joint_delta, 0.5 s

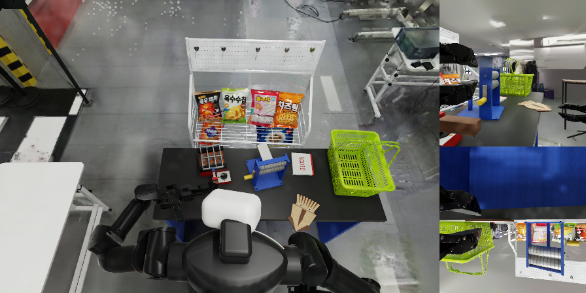R joints 34 -54 55 -103 15 41 -86, 168 -346 7, 99 -12 -3, 3 1 100, 27. L joints -4 57 -23 -101 -51 -52 17, 353 71 198, 26 -97 0, 0 0 -100, 24. Camera -124 31 1322, 53 2 -85, 3 -100 -1

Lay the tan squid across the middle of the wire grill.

R496513490536507463495498 L500500500500500500500501
